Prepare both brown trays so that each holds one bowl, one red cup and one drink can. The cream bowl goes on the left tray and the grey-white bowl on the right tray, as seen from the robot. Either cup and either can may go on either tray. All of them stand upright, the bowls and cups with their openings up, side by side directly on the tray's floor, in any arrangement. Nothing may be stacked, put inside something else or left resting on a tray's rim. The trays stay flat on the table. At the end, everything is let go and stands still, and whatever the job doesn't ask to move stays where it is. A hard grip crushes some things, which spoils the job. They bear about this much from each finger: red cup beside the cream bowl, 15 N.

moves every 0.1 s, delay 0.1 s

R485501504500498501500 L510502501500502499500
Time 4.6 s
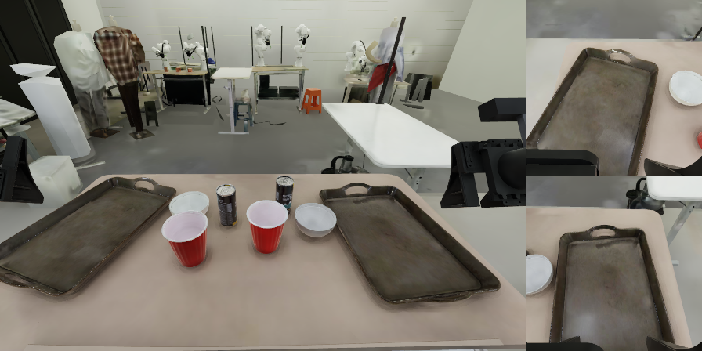C532 R594566332499568573600499503073 L393564330499566575600501501074

R470502507499496501500 L519503503499504499500
R445505513498490503500 L536507505497508497500
R430510519495487504500 L551511507495512496500
R420516521493483505500 L560516509493517494500
R418517521492481505500 L564519509491520493500
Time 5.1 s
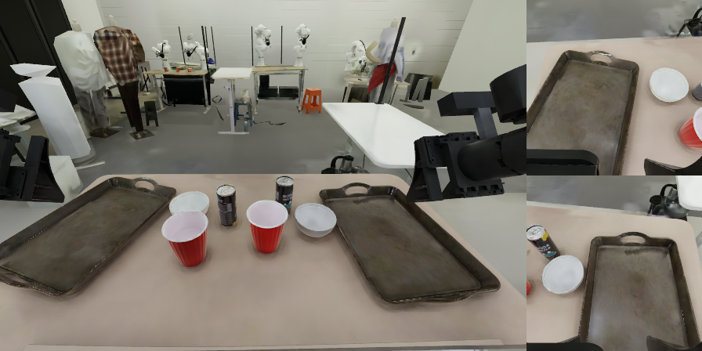C532 R575565336486568572598501519073 L404564332508566574599499489074

R416516520492480506461 L566520510492520492460
R414514520492479507461 L570520511492520492460
R413518520493481506476 L569524512493517493475
R413522520493483506500 L566528514493513494500
R421533523493488504507 L553534515494508496507
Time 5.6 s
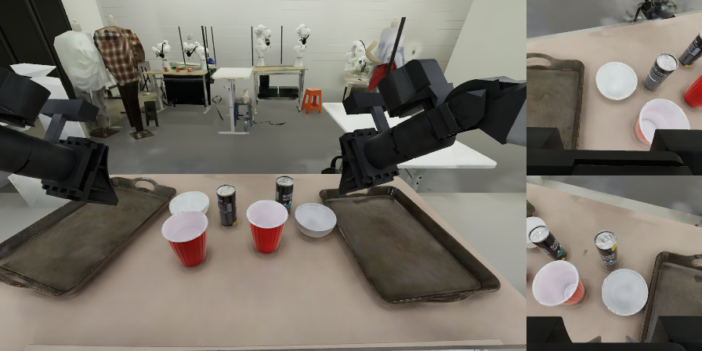C532 R541568346463570561589508545032 L430571338531570565593491464031

R429540526494493502500 L541537517495503497500
R451546525495498501500 L526535516495500498500
R469547522495501500500 L517534514495499499500
R487535513495502499500 L509525507496499500500
R494521507496502499500 L506517501496499500500
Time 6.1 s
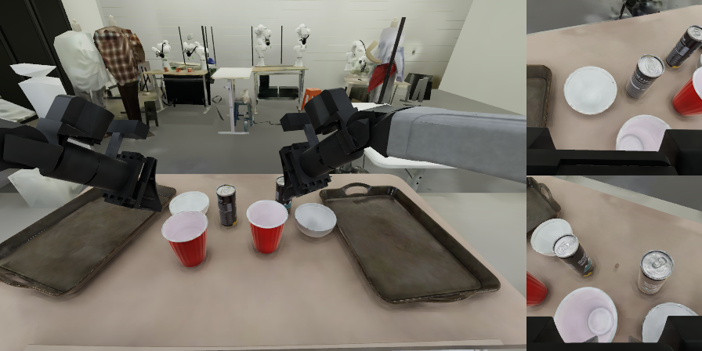C532 R518581356455571554584512553033 L443581346537570562591487460034

R497512503 L504512498496500501500
R498509503 L504512497497500501500
R499513501497502500500 L504512498497500501500
R499514501497501499500 L504512497497500501500
R500514500497501499500 L503511498497500500500
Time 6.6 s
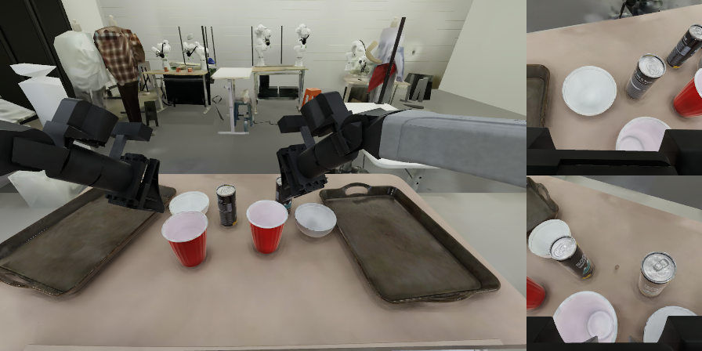C532 R517581357455571554584513553033 L444583346537570561591487460034

R500513500 L502508498
R500508500 L500505498
R501503499 L499504498
L499504498
L499504498
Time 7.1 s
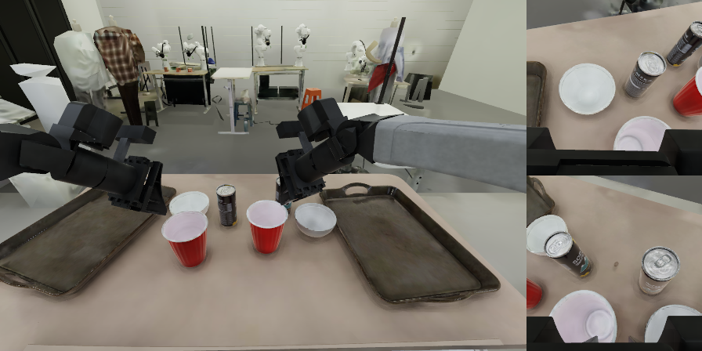C532 R517584358456572553584514552033 L445584346537571560591486460034

L499505498
L499504498
L499504498
L499502499
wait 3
R495507506 L506505507
R490512513 L513510515
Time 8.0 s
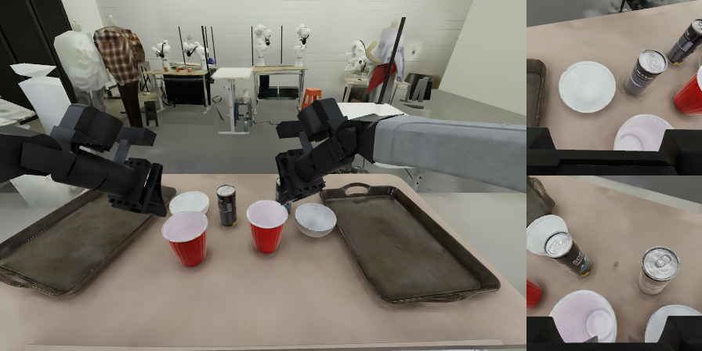C532 R517584358456572553584514552033 L444585346537571560591486460034

R489520514 L515517516
R488524512 L515516515
R491518506 L511508511503499499500
R494516501 L506507505
R497515498 L502507501
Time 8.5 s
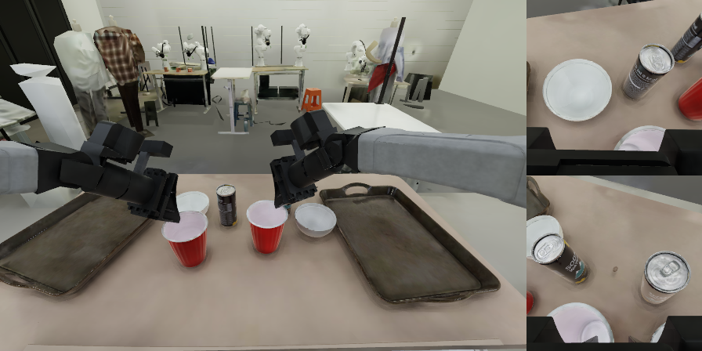C532 R514591362455571554584514552033 L449593350538572559590485460034

R498513497 L500506500
R498509498 L500503501
R498509498 L500500501
R498509498
R498508498
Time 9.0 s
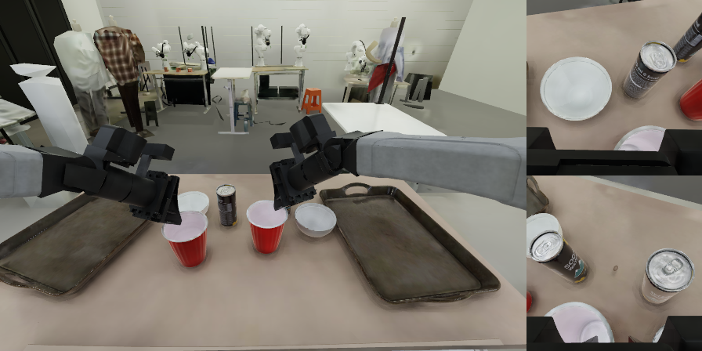C532 R513592362455572554584514552033 L449595350537572559591485460034

R499506499
R500503499
R500501500500500500472 L500500501500500500471
R500499501501500500472 L500500501500500500471
R500499501501500500486 L500500501500500500486
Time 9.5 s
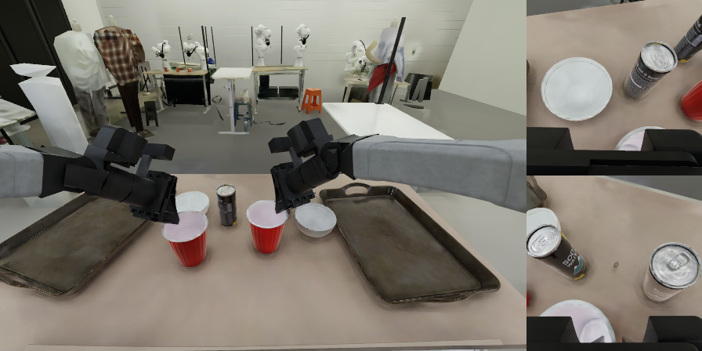C532 R513594361456573553584514552011 L449595350537572559591486461011

hold
hold
hold
R501487499 L500486500
R501473499 L500473500
R501460500 L500460501
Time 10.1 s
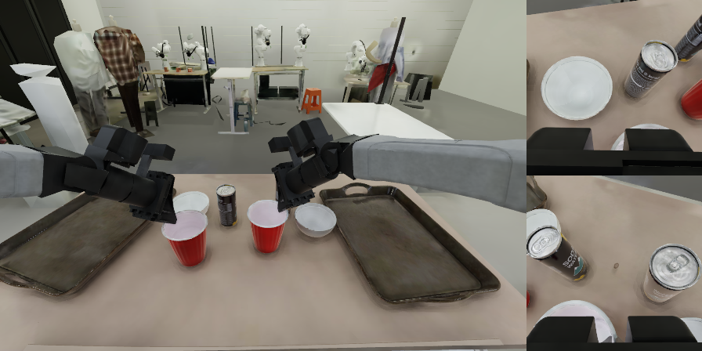C532 R513594361457574552585513551003 L449595349536573558591486461003

R497447504503500502500 L503448506504500498500
R494455508505500504500 L504455508506500497500
R493470508505499504500 L503467507506500497500
R496487504502499502500 L501479502504500498500
R497490502 L501481502504500498500
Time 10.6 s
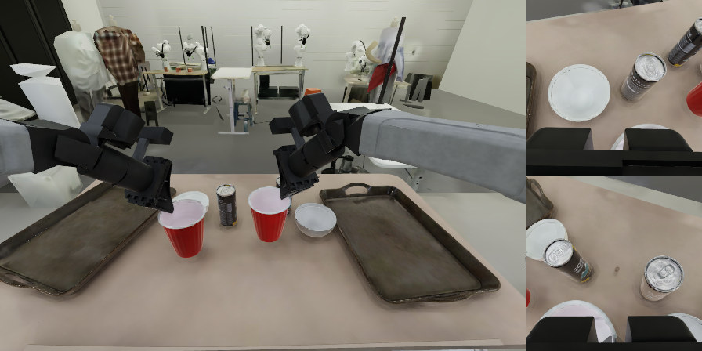C532 R514584360457574552585513551003 L449586350536574557591486461003

R496489503 L501480502504500498500
R496487503502499502500 L501481502504500498500
R497489503502499502500 L501481502504500498500
R498493501 L501483502504500498500
R499498500 L500486500503500499500
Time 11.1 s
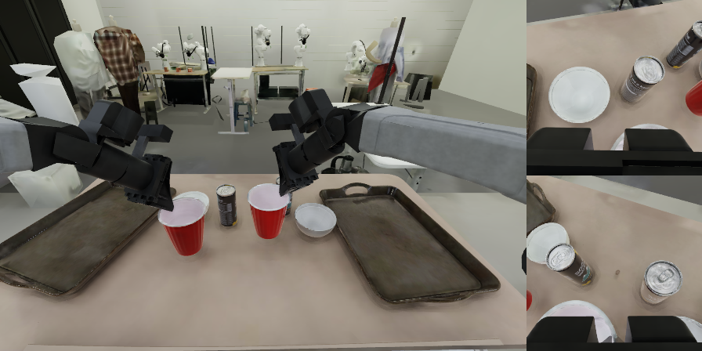C532 R513582361457573553585513551003 L449585350536573558591486461003

L500491500
L500496500
hold
L499502499
L500502500
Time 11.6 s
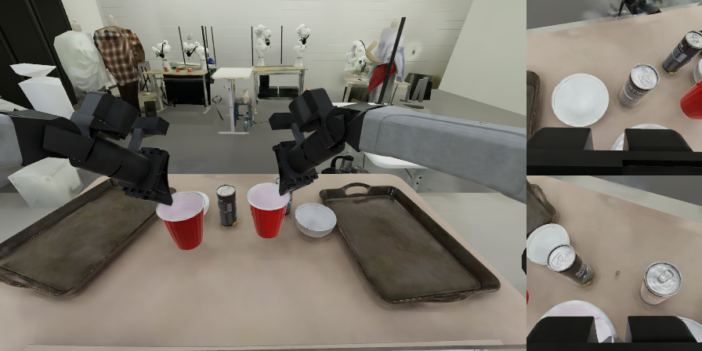C532 R513581361456573553585513551003 L450581350537571560591486461003

L500502500
L500502500
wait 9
R512493494 L487499499
R524487487 L475496498
R547483473500501500500 L453491496500498500500
R566474465 L433487495500496499500
R581467466505503502500 L420487493500496499500
R585467469506503503500 L420490491500497500500
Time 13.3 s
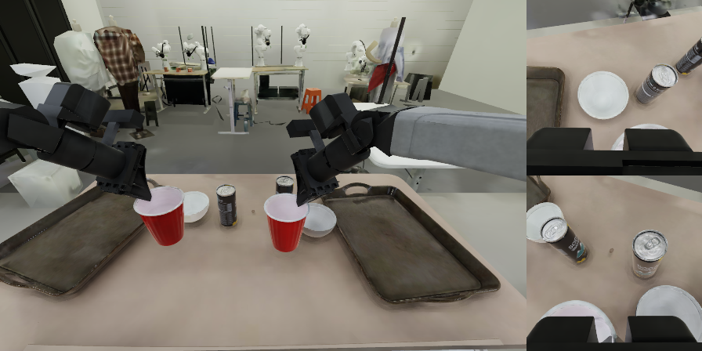C532 R526581352458576550585514551003 L435577350533571562593487466003

R586478473504501502500 L423498491499498500500
R586488476502500501500 L425503491498499499500
R586502480 L426514493498500499500
R585510481501498500500 L427521495499501499500
R575524482501496500500 L438533495499503499500
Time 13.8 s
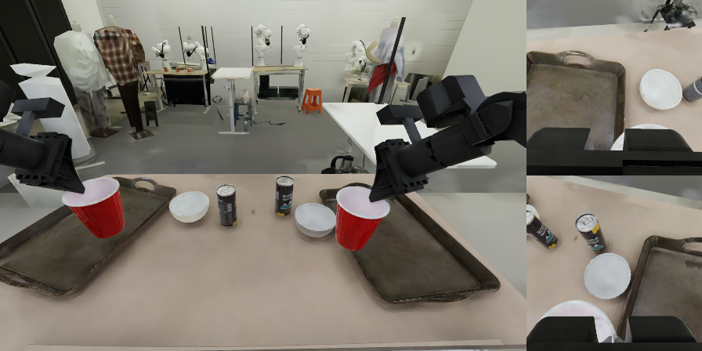C532 R563574345460573556588515545003 L400573350526571565596487476003

R566535481501495500500 L448545497498504498500
R541542484502494500500 L470553497497505498500
R522543488503494500500 L486558495496505497500
R507533489502495500500 L497550493495505497500
R501525490501496500500 L500540493495504497500
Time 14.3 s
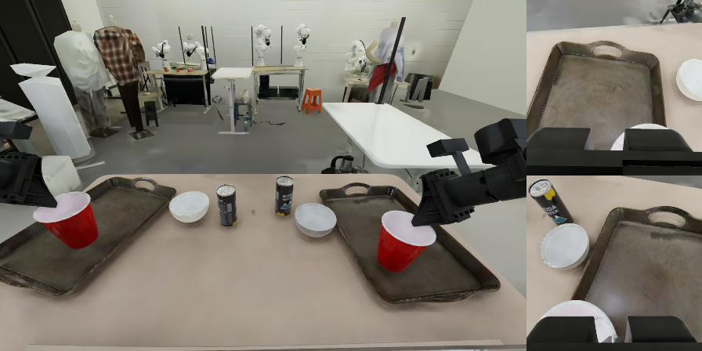C532 R585589342459572555588515546003 L383585351525570567596489475003

R502514492 L498529494496502497500
R503509492 L498522494497501497500
R503507493 L497519493497500497500
R504506493 L497519493496500497500
R504506493 L497518493496500497500
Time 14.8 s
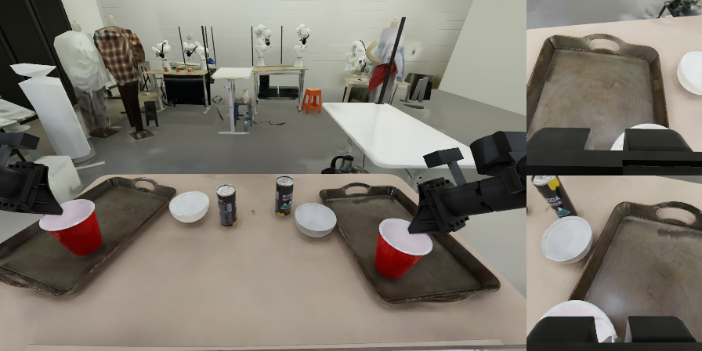C532 R585592341457572555586514549003 L384589351527570566596488473003

R503503494 L497518493496500497500
R502499497 L498516495497500498500
R502500497 L499510497
R502500498500501500531 L500503499499501500531
R501500500500501500531 L500500500500501500531
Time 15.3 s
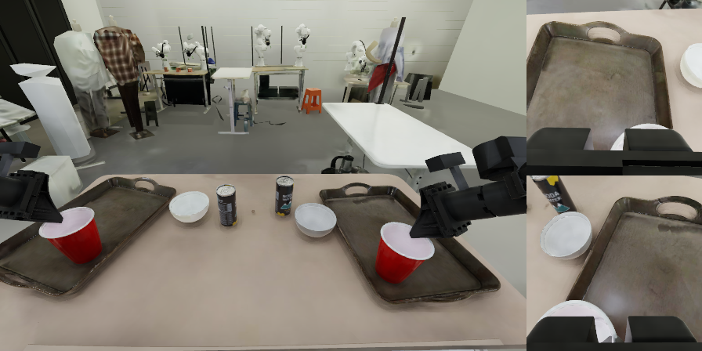C532 R585594340457572554586515549009 L383594349528572564595485474009

R501499501500501500519 L500499500500500500519
hold
hold
hold
hold
